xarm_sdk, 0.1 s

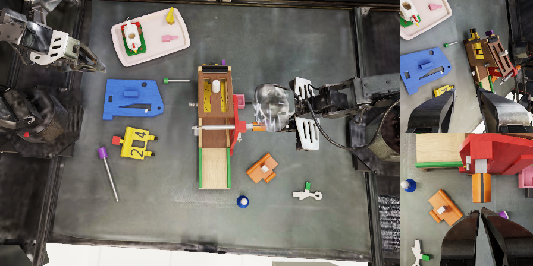R -22 -128 170, -4 49 -87, 100 6 -1, 0. L 67 266 243, 6 -66 -75, -22 -74 64, 29. Camera -225 26 863, 25 2 -97, 5 -100 0
right.set_servo_cartesian([-22.3, -128.4, 169.5, -179.6, -29.7, 93.3])
right.set_gripper_position(0)
left.set_servo_cartesian([66.6, 266.2, 243.0, 139.5, -11.0, -7.1])
left.set_gripper_position(387)

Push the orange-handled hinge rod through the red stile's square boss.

right.set_servo_cartesian([-21.8, -123.2, 170.8, -179.5, -29.9, 93.1])
left.set_servo_cartesian([69.1, 264.9, 233.2, 141.3, -10.1, -7.7])
left.set_gripper_position(394)
